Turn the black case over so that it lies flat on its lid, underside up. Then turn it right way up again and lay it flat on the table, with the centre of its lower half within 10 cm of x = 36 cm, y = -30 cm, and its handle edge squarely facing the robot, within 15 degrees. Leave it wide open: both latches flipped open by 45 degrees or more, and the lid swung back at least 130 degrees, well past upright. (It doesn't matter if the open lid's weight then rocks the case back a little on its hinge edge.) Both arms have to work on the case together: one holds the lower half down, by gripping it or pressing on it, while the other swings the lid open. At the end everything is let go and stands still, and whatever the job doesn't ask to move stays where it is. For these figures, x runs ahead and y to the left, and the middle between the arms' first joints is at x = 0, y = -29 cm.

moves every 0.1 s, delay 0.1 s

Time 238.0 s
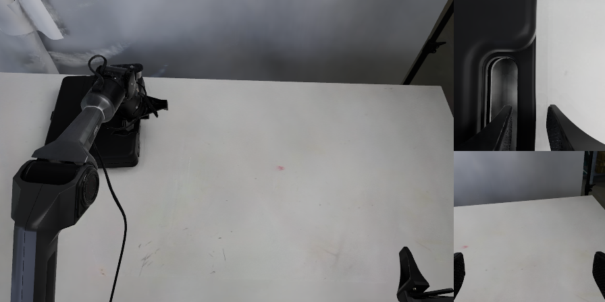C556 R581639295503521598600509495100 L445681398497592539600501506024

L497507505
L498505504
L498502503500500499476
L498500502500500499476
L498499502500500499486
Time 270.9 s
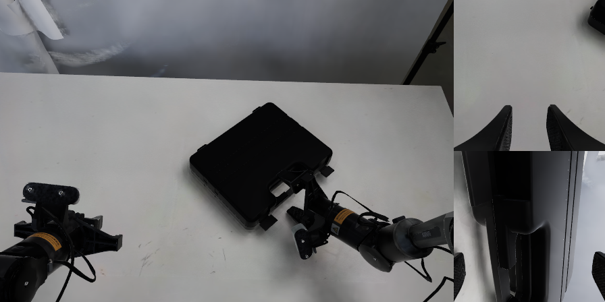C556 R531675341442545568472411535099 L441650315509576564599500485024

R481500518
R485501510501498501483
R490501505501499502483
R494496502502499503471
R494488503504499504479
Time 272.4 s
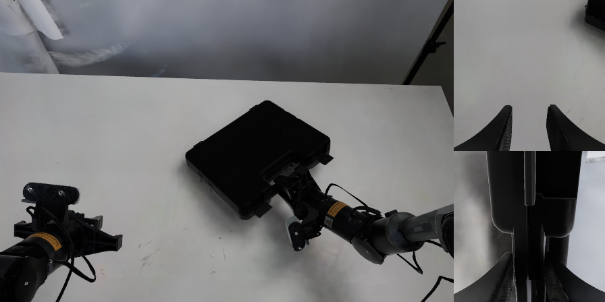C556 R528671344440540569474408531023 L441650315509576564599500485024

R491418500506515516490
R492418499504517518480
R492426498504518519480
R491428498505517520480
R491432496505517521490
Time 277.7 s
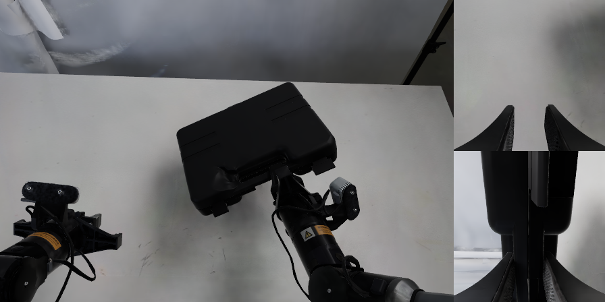C556 R523640332480527594531593480020 L441649317509574566599502485020

R510524492494513510490 L492508534510507512493
R510529490494513510490 L492512536511509513494
R509536489493514510490 L493514538513511515494
R510541488492513509490 L494515537513511516500
R511543488492513508490 L504517530512515513500
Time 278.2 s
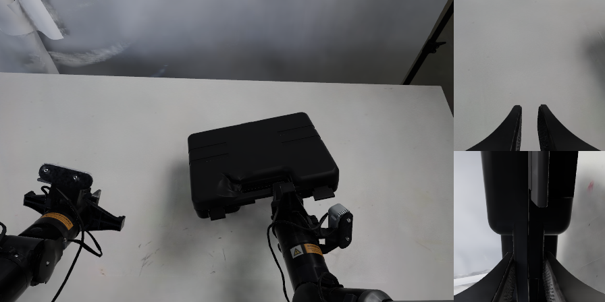C556 R525650328490534594514594468020 L438654331505565576595519477009

R511544488493512507490 L513518524510518511500
R510534492495509504514 L525519514507521505492
R509524495498506502500 L534520507504524502492
R509517497500504500520 L539520497501524498500
R508521495499502498509 L542521491499524496500
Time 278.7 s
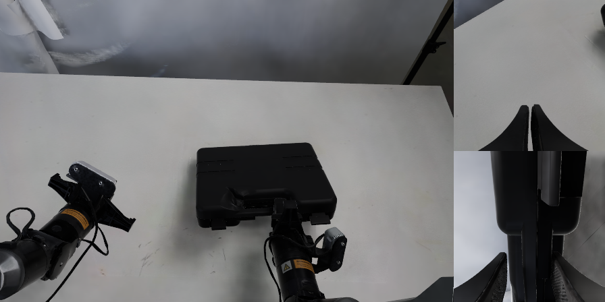C556 R526661325498538592501593462035 L445661339519557580584533456000

R507526494497501497525 L542521483496523494500
R507529493496500496521 L541521479494523492500
R508526493495500496510 L528516483495516494500
R508525494495501496521 L527515479494516494500
R508526494494501496520 L529516475493516493500
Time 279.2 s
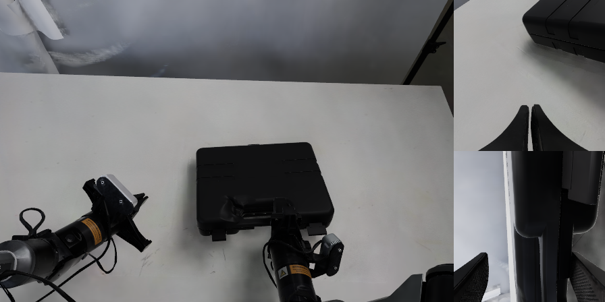C556 R526666325498537593500593463067 L459667333545557569570526433000

R508525494495501496510 L524514478493513494500
R508524494495501497518 L523513476492512494500
R507523494495500497518 L520512477492511494500
R508522494495500497509 L520512476491511494500
R508519495496501497500 L515509481493509495500
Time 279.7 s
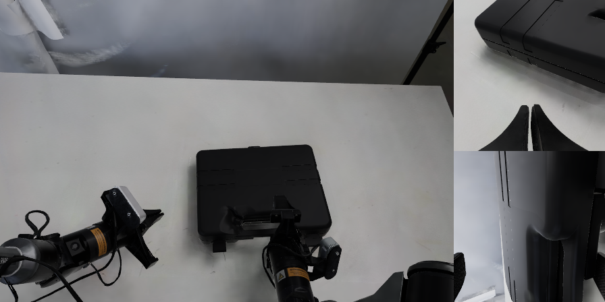C556 R526670324498539592500592461099 L468671325560558555559515420000

R509517495496501496500 L511509483493507496500
R509516495496501496500 L509509485493505497500
R509515495496501496500 L508509485493505497500
R509515495496501496500 L507508486493504498500
R509515495496501496500 L507508486494504498500
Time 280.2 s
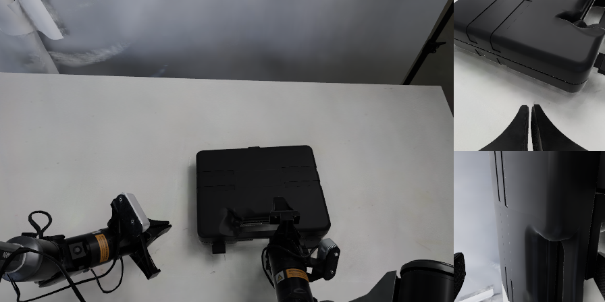C556 R526672324497540592500592460099 L471673320567559546552507415000

R510515494496501496500 L506508487494504498500
R510515494496501497500 L506508487494504498500
R509515494496501497500 L506508487494504498500
R509515494496501496500 L505506491495502498500
R510514495497501496500 L503504493497501499500
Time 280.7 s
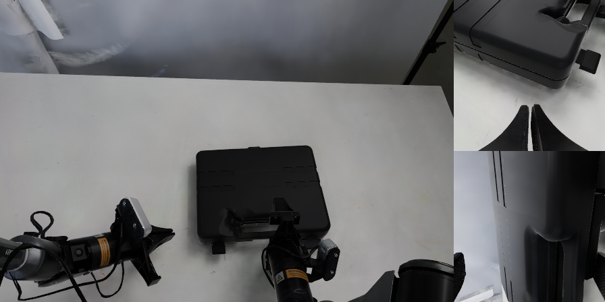C556 R526672324497540592500592460099 L473675317569560540549501413000

R510514495497501496500 L502503495
R510513495497501496500 L502503495
R509511495497501496500 L502503495
R507510496497501497500 L502503496
R505509497497501498500 L501503496
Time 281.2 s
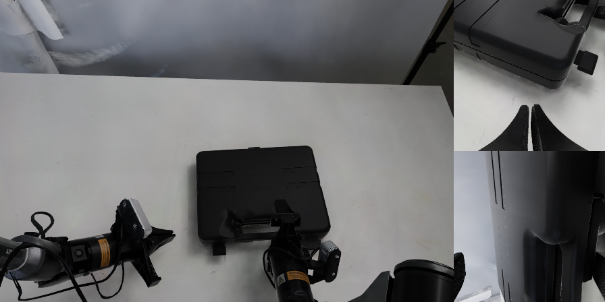C556 R527673323498540592501592460099 L473675316570560539549500413000

R504507498497501498500 L501502498
R503505498 L501501498
R502504498
R501503499
R500502499
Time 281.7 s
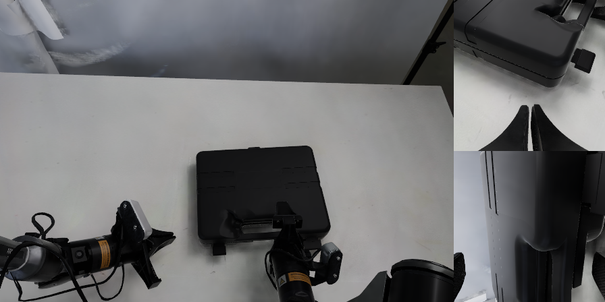C556 R528675323500542591502591458099 L473676315570560539549499413000

hold
hold
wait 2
R492497499499499501500 L503504503
R485495497498498501500 L505508505
R479494496497497502500 L507510509
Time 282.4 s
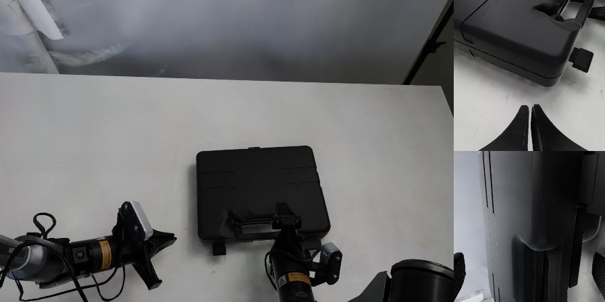C556 R528675322500543590504590457099 L474677315570561537548498412000

R475494497497496503500 L507508513501498500500
R475493498497495504500 L507507515502497500500
R475492499498495505500 L507507515502497500500
R482495500497494505489 L506506514
R487497500496494506489 L506504513
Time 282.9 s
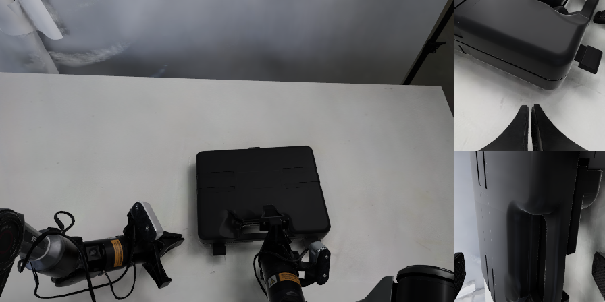C556 R521676321495548588505588452097 L477682317570561537549497413000

R491501499495493506474 L505502511
R495504498495492507479 L505501510
R496506497494494506469 L504500509
R495505496494495505479 L504500509
R494504497492497504472 L504499509
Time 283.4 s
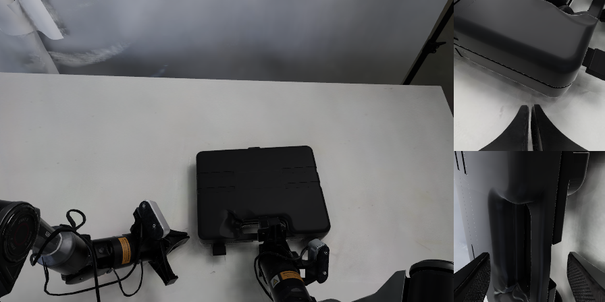C556 R519679319485554583505584446054 L479684318570561537549497413000

R496505497491498503481 L504499509
R496505500490499502484 L504498508
R495503503491499502493 L504498508
R494501505494499502481 L504498508
R494503504496499502484 L504499508
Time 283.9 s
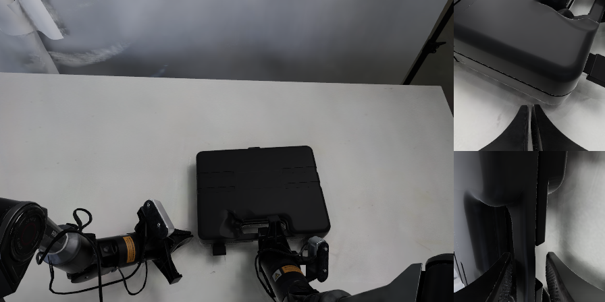C556 R519681319483563576504577437021 L481684319570561537549497413000

R494503501497499501483 L506499508
R494503500497499501483 L507499508
R494503500497499501483 L505498507
R494503500497499501490 L505499507
R493502499497499501490 L507498507
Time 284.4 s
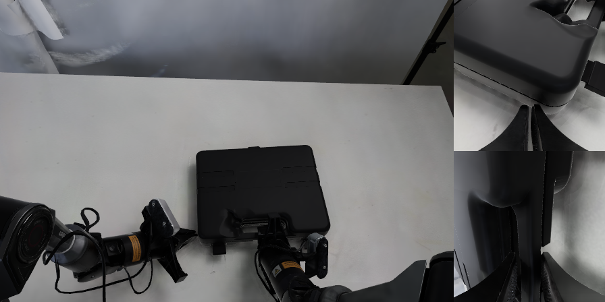C556 R519681320483563576504577436017 L483684320569561538550498413000

R492501499497499501490 L509498506
R492499499498499502490 L509497506
R492497499 L509496505
R493497499 L508496505502502499500
R493498499 L508495504502502498500
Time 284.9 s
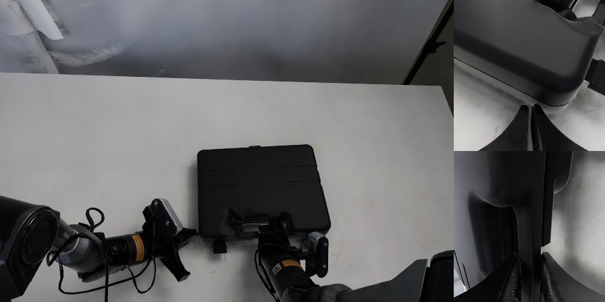C556 R519681320484564576504577436017 L484685320567563539552498414000

R492498498 L508495504502502498500
R492498498 L507495504502501498500
R492498498 L507495504502501498500
R492498498 L507495503502501498500
R492498498 L507495503502502499500
R493498498 L507495503502502499500
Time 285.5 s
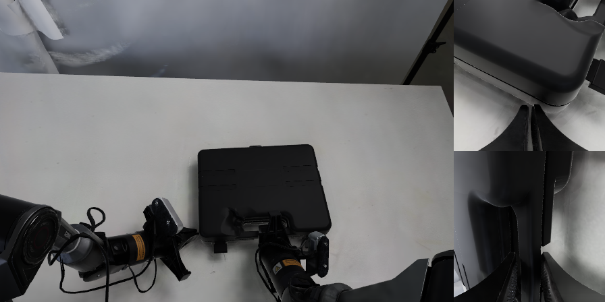C556 R520681321485564575504577436017 L484685321567563539552498414000

R494495498500499502490 L506495503502502498500
R494492498 L504494503502502498500
R495485498502499502490 L504494503503502498500
R496479498504499502490 L505494503503501498500
R497469500506499502490 L504494504503501498500
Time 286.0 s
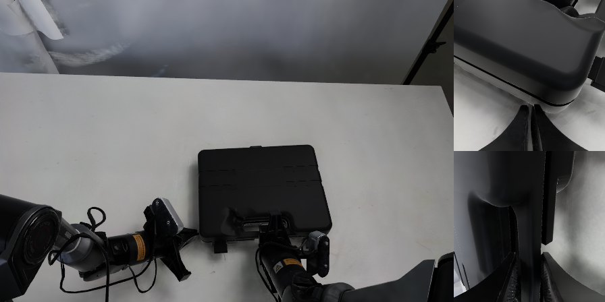C556 R520680320485565574504576435017 L484685320567563539551498414000

R497461502508499502490 L504494504502501498500
R498454506511498501490 L504494504502501498500
R500450510514498501490 L504494504
R501450514515498500490 L503495503
R502451516515499500490 L502496502
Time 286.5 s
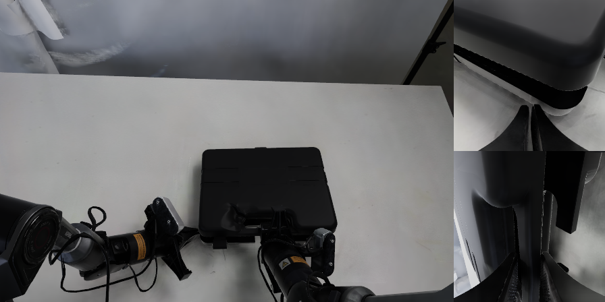C556 R519671319482564575502576435016 L485685321568562539551498414000

R504458517513500500490 L502497501
R505463517512502500490
R504470516511502500490 L492490499
R504476514510503500490 L483481498
R503477513509502500514 L486470497
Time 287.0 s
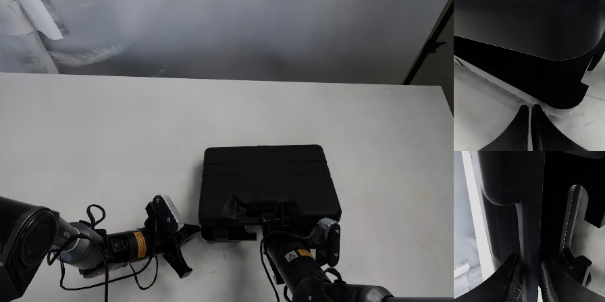C556 R519663321480560578504580440014 L485682322570560539550499413000

R504478513509502499508 L491466496
R505479513509502499506 L493472497497498503500
R506478515508503499518 L503485501497497504500
R507476518507503499519 L514496504497496504500
R507474520508503499530 L512515504497496504500
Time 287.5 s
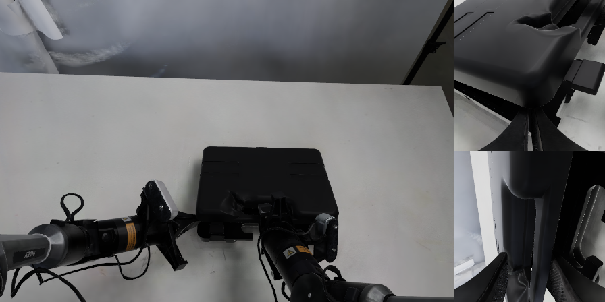C556 R518660322479558579505581442036 L487668321572558537547499412000

R508477519508504499521 L505524505499495503500
R509481516507505499511 L497527506499495503500
R509481515507505499521 L493528504499496503500
R510481516507505499520 L492527501498496502500
R510481515508505499510 L491526500497496502500
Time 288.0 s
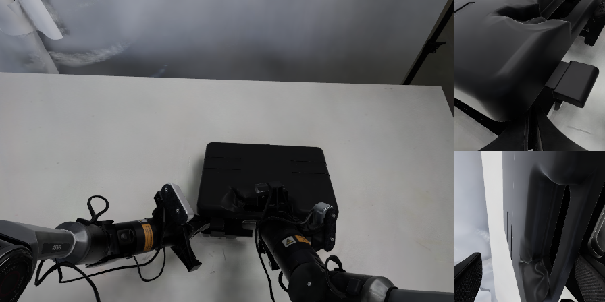C556 R516656325478556580505583444076 L491674322572558538547500412000

R511481515508505500500 L491524499497496503500
R511482514507505500500 L491519499497497503500
R511482515507505500518 L491518498497497503500
R510481515507505499518 L491519497497497503500
R510482515507505499509 L490520498497496503500
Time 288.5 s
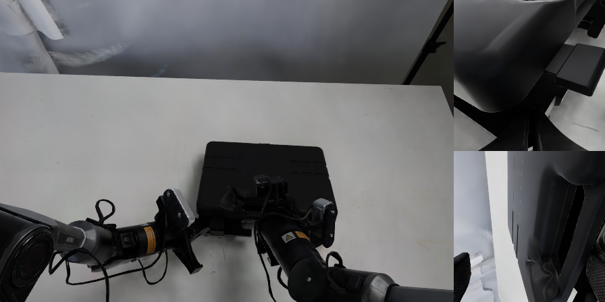C556 R516655326477555580505583445094 L492678322572558539547500412000

R510482515507505499500 L490520498497496503500
R510482514506505499500 L490519497496497503500
R511484513506505499500 L491517496496497504500
R512485512506505499500 L490515496496497504500
R512485512506506500500 L489515496496497504500
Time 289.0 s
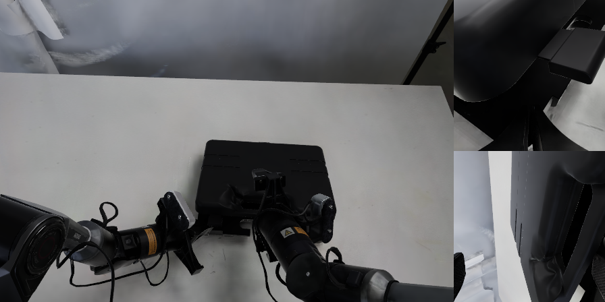C556 R515653328477555581505583445099 L492680323573556539548500412000

R512485512506506499500 L489515496496497504500
R512485512506506499500 L489515496495497504500
R511487510506505499500 L489515496495496505500
R510490509505504499500 L490514496495497505500
R509495506504503499500 L490513495496498505500
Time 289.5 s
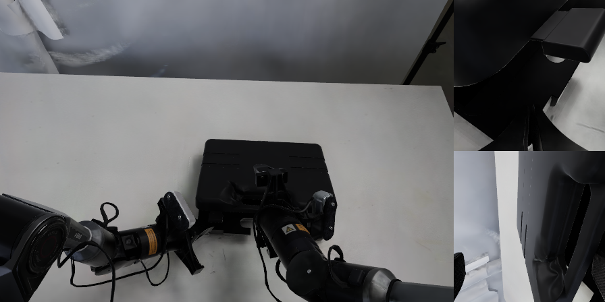C556 R516651329479552582504585447099 L492680323573556540548500412000

R506497504502502499500 L490513495496498505500
R504500502 L492512495496499504500
R503501501 L493511496496499504500
R501502500 L493510497497498504500
R500502499 L493511496497499504500
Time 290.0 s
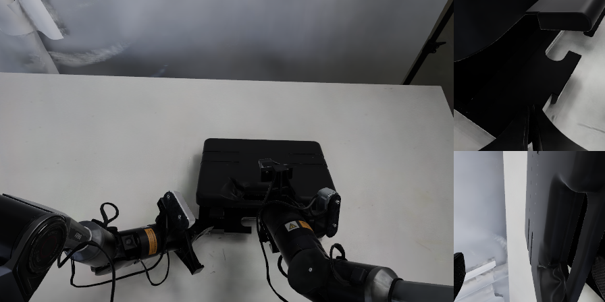C556 R518649331481550584502586449099 L492680323573556540549500413000

R499503498 L493511496497499504500
R499503498 L493510496497499504500
R499502499 L493510496497499504500
R499502499 L493511496497499504500
R500502499 L493511496497499504500
R499502499 L493510496497499504500
R499502499 L493510496496499504500
R500502499 L493511496496498504500
R500502499 L493511496497499504500
R500502499 L493510496497499504500
R500502499 L493510496497499504500
R500502499 L493511496496499504500
R491503504501496495500 L493511496496499504500
R482505509502493491500 L493510496497499504500
R478504510502493492500 L496498498497499504500
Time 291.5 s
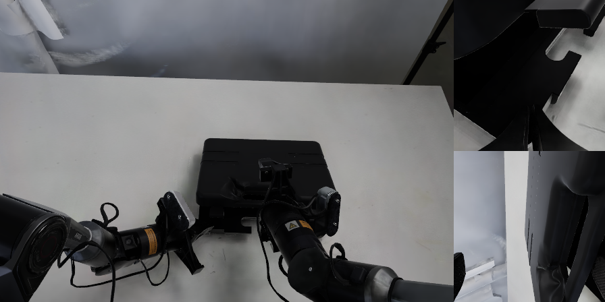C556 R517650331481550585506587450099 L492680323573556540548500413000

R476502508501495496500 L500486500497499504500
R475501505 L498484504497499503500
R474500503 L498484509
R474499502 L499488515
R474499501 L498493519503501498500
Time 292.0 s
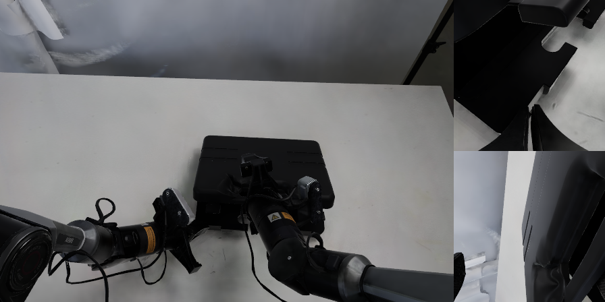C556 R511651335481550585515587453099 L489680323568563538551498414000

R476498501 L500500516503501498500
R477498501 L502507511503501498500
R480497501 L504509506503501498500
R482496501499499502500 L501513504
R484489504499497502500 L499513502
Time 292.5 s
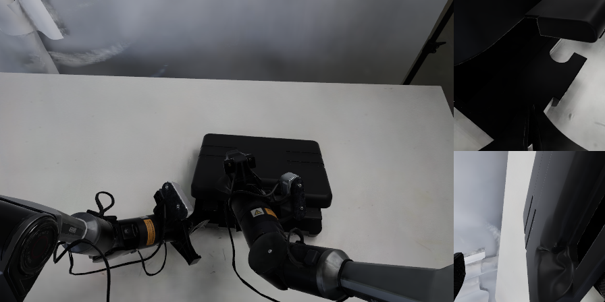C556 R505651337481550584516586452099 L490680327570559540550499413000

R485482507498495502500 L497511500
R486472511502494504500 L496512499497500503500
R489463516506494506500 L496512499497500503500
R492454522510496508500 L496512498497500503500
R493450526512497508500 L496512497497500503500
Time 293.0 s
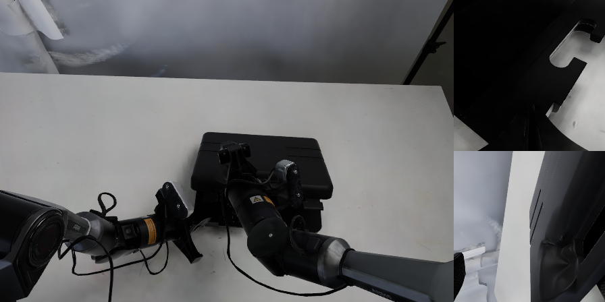C556 R503646340477550584518587454099 L491680328572556541550500413000

R494456523510498507500 L496512496497500504500
R495458526509498507500 L496512496497500504500
R495460530509497507500 L495512496497500504500
R495462530508497506500 L495512497497500504500
R495466534507497506500 L495512496497500504500
